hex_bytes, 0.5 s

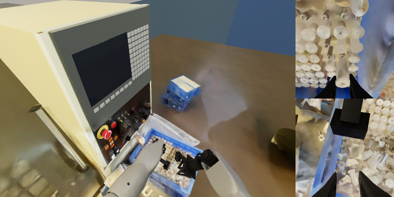R 153 827 353, -57 81 10, 31 10 95, 30. L -5 883 434, -20 97 11, -51 -1 -86, 19. Base. Camera 1049, -2 65 76, 100 3 0

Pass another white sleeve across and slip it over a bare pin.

800800800800800800A538007DE8148137FC801DBD800800800
